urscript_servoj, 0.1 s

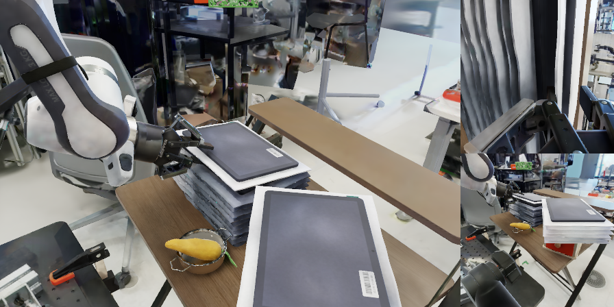R joints 29 24 -4 -132 -135 135 -110, 607 175 149, 90 -14 -42, 42 -3 91, 32. Camera 240 -432 572, 50 70 -51, 81 -58 0
servoj([0.5008, 0.4122, -0.0748, -2.3050, -2.3570, 2.3479, -1.9203])
rq_move(163)

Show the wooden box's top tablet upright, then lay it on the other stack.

servoj([0.5104, 0.3487, -0.0652, -2.3943, -2.3211, 2.3863, -1.9738])
